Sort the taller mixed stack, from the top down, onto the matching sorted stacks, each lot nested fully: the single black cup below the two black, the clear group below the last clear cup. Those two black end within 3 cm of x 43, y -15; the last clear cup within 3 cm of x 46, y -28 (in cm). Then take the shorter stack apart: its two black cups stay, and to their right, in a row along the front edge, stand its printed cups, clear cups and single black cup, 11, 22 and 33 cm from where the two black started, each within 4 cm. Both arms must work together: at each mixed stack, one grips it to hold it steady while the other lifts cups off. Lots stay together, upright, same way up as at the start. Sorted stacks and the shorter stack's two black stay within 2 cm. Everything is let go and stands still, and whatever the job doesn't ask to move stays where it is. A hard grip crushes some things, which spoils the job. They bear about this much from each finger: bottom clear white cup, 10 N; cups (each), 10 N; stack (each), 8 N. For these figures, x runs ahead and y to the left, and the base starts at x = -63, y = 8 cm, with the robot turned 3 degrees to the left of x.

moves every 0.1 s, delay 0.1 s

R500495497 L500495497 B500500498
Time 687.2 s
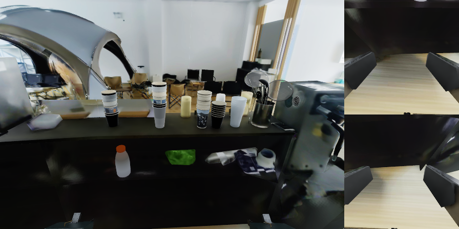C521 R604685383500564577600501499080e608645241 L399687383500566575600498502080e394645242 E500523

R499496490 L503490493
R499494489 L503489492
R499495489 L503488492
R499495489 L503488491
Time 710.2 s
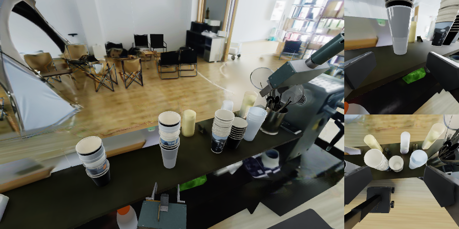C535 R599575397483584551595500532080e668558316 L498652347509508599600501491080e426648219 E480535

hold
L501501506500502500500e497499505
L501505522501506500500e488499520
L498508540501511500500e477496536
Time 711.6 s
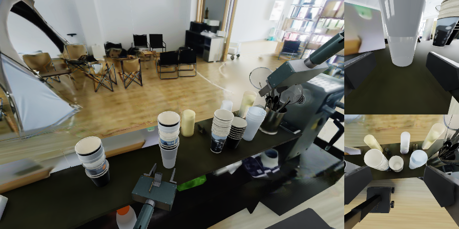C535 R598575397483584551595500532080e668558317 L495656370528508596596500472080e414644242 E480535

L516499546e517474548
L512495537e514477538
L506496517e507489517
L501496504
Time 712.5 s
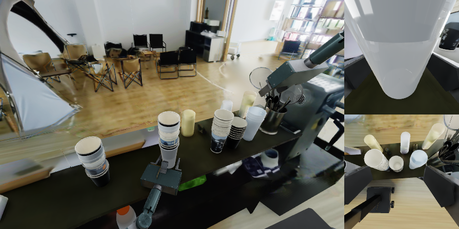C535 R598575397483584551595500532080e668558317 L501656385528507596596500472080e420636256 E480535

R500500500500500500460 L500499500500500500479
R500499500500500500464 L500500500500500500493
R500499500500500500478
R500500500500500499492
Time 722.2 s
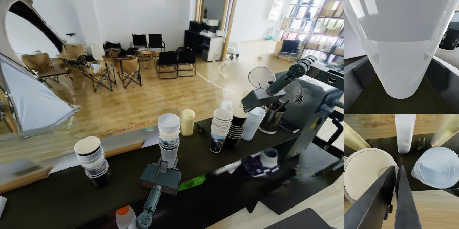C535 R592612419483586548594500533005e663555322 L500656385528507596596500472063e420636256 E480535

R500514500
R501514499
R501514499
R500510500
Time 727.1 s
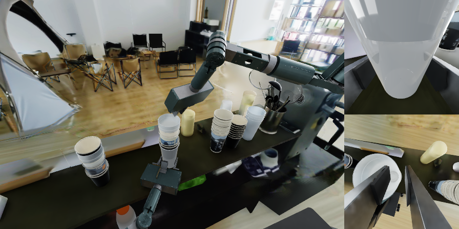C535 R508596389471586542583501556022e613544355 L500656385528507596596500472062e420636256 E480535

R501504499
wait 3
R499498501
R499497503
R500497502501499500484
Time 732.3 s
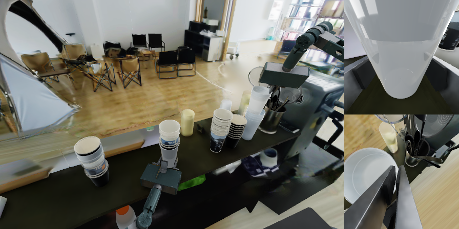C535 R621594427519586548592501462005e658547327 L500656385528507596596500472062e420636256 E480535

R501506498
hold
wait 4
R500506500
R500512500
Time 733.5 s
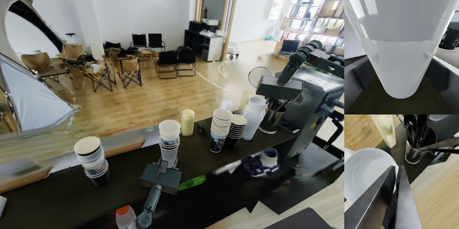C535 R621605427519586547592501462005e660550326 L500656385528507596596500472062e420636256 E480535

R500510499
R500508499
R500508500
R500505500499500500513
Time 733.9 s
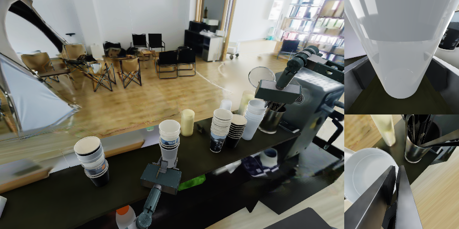C535 R621609427519586547592501462005e660551326 L500656385528507596596500472062e420636256 E480535

R500501500499500500513
hold
hold
hold
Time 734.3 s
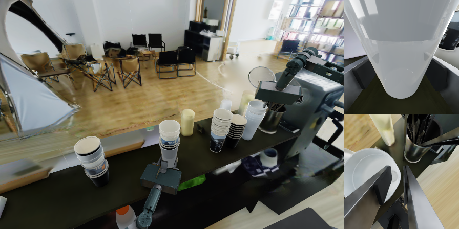C535 R622610427519586547592500461018e660551326 L500656385528507596596500472062e420636256 E480535

hold
R500494500500500500506
R499488500500500500506
R500486500
R500485500
R500485501
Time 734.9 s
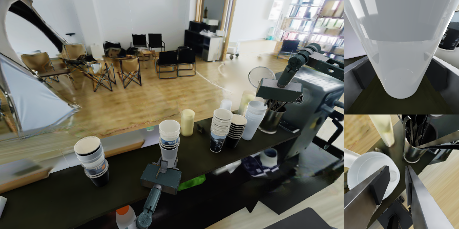C535 R622606426520586546592500461023e660550326 L500656385528507596596500472062e420636256 E480535

R499486501
R499492500
R500498500
hold
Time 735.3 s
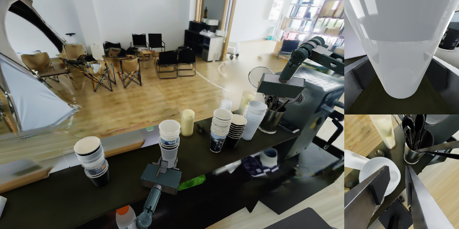C535 R622601427520586547592500461023e660549326 L500656385528507596596500472062e420636256 E480535

hold
R486498502501497500500e497499504
R448495503501488500500e485496516
R401493499501477500500e469493530
R364493488501469500500e454492540
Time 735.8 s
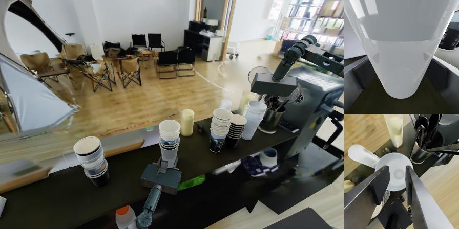C535 R607600427514586549596500473023e655548331 L500656385528507596596500472062e420636256 E480535

R345495470500464499500e442492543
R338498448500461499500e434493541
R350501430500462500500e433495534
R376503424499466500500e439497525
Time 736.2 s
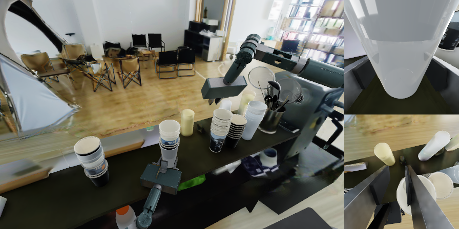C535 R542598412487586550597500526023e632545347 L500656385528507596596500472062e420636255 E480535

R409503431499473500500e450498517
R448502456500484500500e469499509
R481501483500494500500e488500503
R497500497
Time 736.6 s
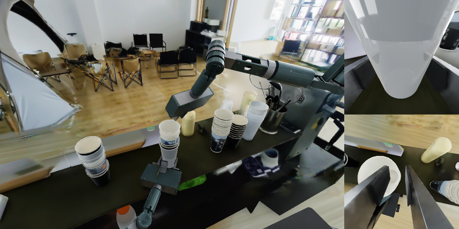C535 R508599389471586542583500556023e614544354 L500656385528507596596500472062e420636256 E480535

hold
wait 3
R500508500e500503501
R501523501e501509501
R502526500e501510501
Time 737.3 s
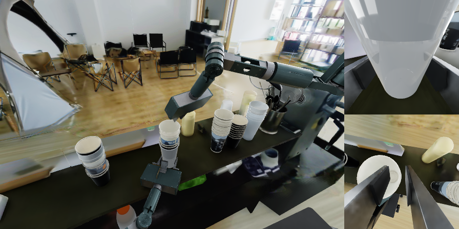C535 R507602389471586542582500557023e614545355 L500656385528507596596500472062e420636256 E480535

R502512499e500505501
R501502499
hold
hold
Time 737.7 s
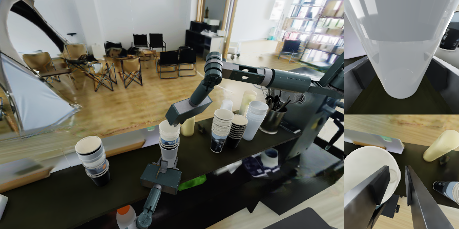C535 R508607389471586542582500557023e614548355 L500656385528507596596500472062e420636256 E480535

hold
R500499501
hold
R500499500500500500505
R500499500500500500505
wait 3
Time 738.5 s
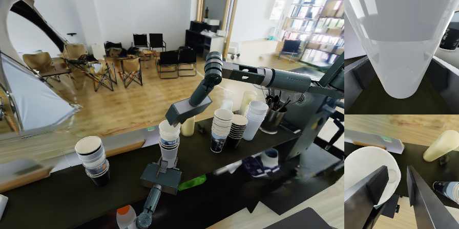C535 R508607389471586542582500557028e614548355 L500656385528507596596500472062e420636256 E480535

hold
R500500500500500500478
R501500500500500500478
hold
hold
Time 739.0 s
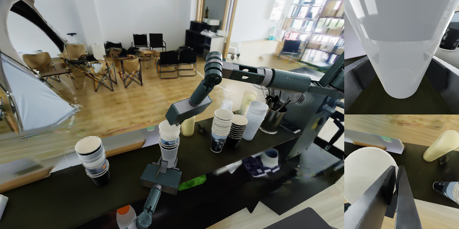C535 R508607389471586542582500557005e614548355 L500656385528507596596500472062e420636256 E480535

hold
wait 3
R500494500
R500488500
R500485500
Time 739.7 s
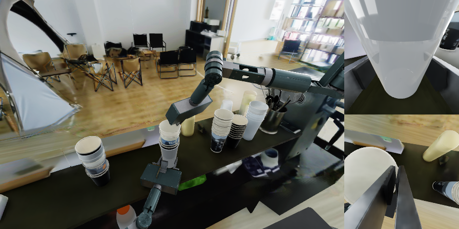C535 R508606389471586542582500557005e614547355 L500656385528507596596500472062e420636256 E480535

R500485500
R500486501
R500488501
R500493500
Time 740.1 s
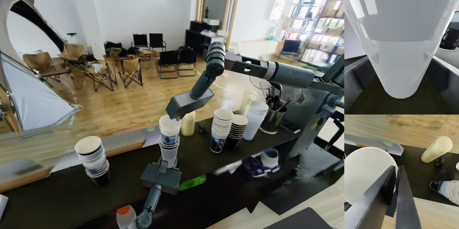C535 R508600389471586542582500557005e614545354 L500656385528507596596500472062e420636256 E480535

hold
hold
hold
R500482501e497492499
R500448501e494478496
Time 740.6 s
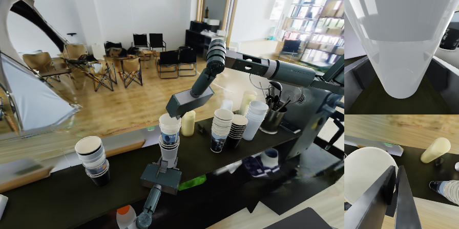C535 R509598389471586542583500556005e614543354 L500656385528507596596500472062e420636256 E480535

R500440499e493475495
R499470499e496487497
R499493500
hold
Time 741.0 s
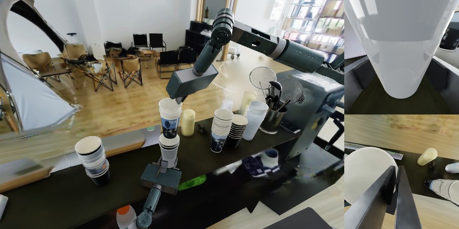C535 R509581389471586542583500556005e613537353 L500656385528507596596500472062e420636256 E480535

hold
hold
R513495508500502499500e508498498
R547481529501507499500e530496491
R587466547501512499500e555496481
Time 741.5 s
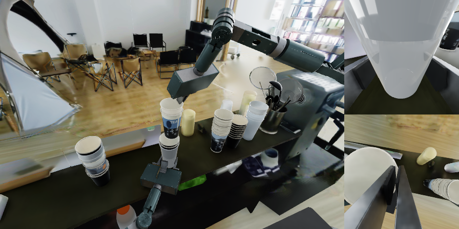C535 R513579392473586542583499555005e616536351 L500656385528507596596500472062e420636256 E480535

R613460549501515500500e567498471
R619462538500515501500e567502465
R607471523499512502500e557506465
R569483510499508502500e536506476
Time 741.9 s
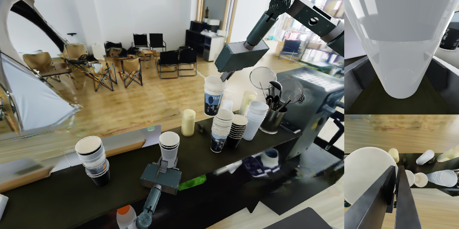C535 R559565409482586547593498537005e640536340 L500656385528507596596500472062e420636256 E480535

R528494503500504501500e514503490
R504498501
hold
hold
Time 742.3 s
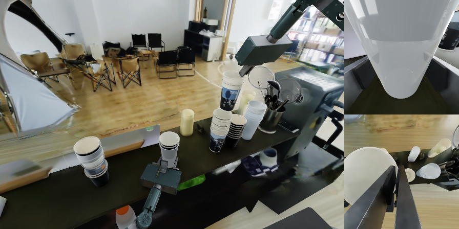C535 R572562410484586548595500532005e648538335 L500656385528507596596500472062e420636256 E480535

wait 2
R499517504e504506499
R499554508e511519497
R499582504e516526494
R502569498e514520493
R502530497e506508497
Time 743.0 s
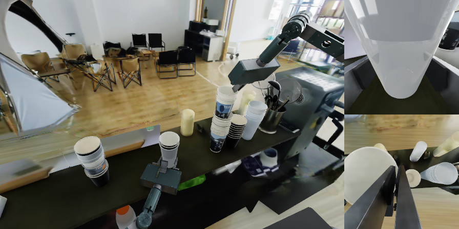C535 R570584412483586548594500533005e652544334 L500656385528507596596500472062e420636256 E480535

R501505499
hold
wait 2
R501506500
R500512500
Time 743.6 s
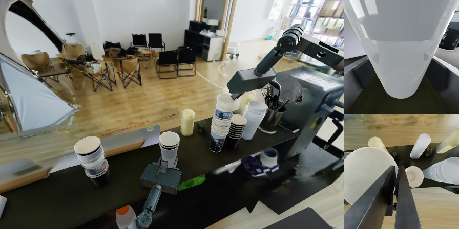C535 R571589412483586548594500533005e653546333 L500656385528507596596500472062e420636256 E480535

R500514500
R501514500
R501514499
R500513499
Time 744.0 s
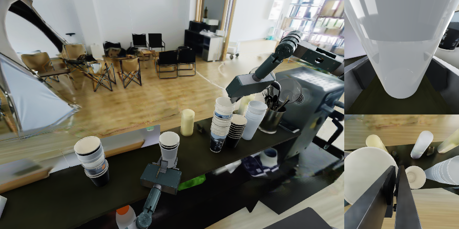C535 R570594412483586548594500533005e654548332 L500656385528507596596500472062e420636256 E480535

R500511500
R500508500
R500508500
R500505500500500500518
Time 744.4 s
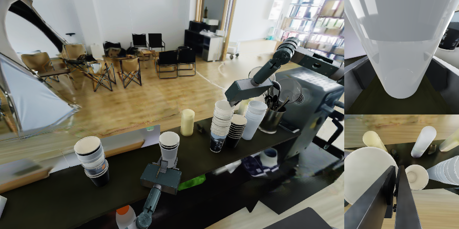C535 R570598412483586548594500533005e654549332 L500656385528507596596500472062e420636256 E480535

R501501500500500500518
R501500500500500500505
hold
hold
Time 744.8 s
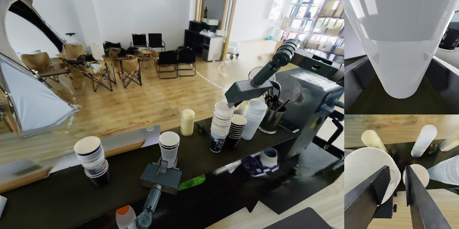C535 R571599412483586548594500533022e654549332 L500656385528507596596500472062e420636256 E480535

hold
R499494500
R499487500
R500486500
R500486500
R500485500
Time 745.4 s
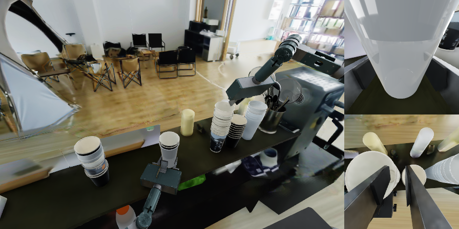C535 R571595412484586548595500533022e654548332 L500656385528507596596500472062e420636256 E480535

R500485500
R500492500
R500498501
hold
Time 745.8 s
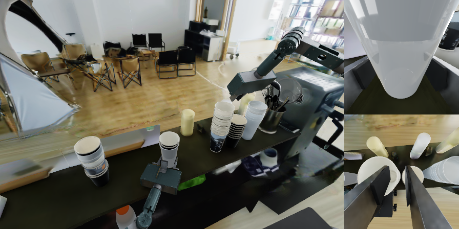C535 R571591412483586548595500533022e653547333 L500656385528507596596500472062e420636256 E480535

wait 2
R491500499500499500500e495499504
R467500495500496500500e483496515
R438501488500493500500e466493527
R417502479500490499500e452492534
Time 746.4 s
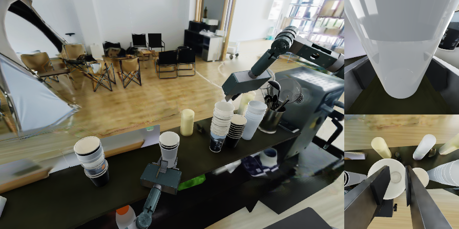C535 R562591411482586548593500536022e648546337 L500656385528507596596500472062e420636256 E480535

R406504470500488499500e442492534
R406506462500488500500e439494530
R415507457500489500500e441496524
R433507461500491501500e452497516
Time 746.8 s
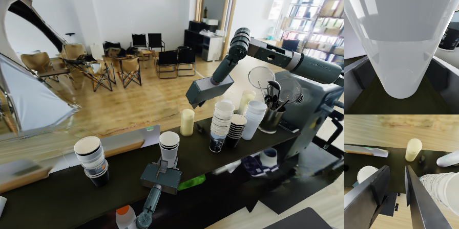C535 R523593398475586544586500551022e626543350 L500656385528507596596500472062e420636255 E480535

R459505474499494501500e470498508
R485502489e487499503
R498500498
hold
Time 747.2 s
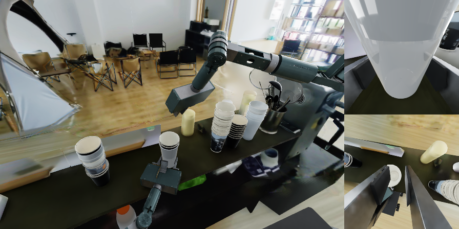C535 R508594389470586541582501557022e614543354 L500656385528507596596500472062e420636256 E480535

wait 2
R499523503e499509502
R499566502e501528505
R502575497e502531504
R503539495e500516502
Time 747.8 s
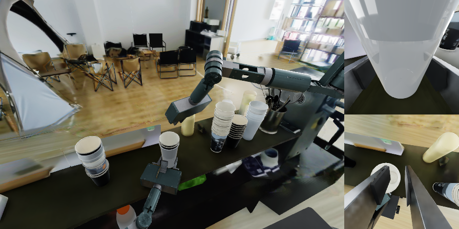C535 R508611390471586542582501557022e615548355 L500656385528507596596500472062e420636256 E480535

R501508498
hold
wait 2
R500508500e498503501
R498524500e497510502
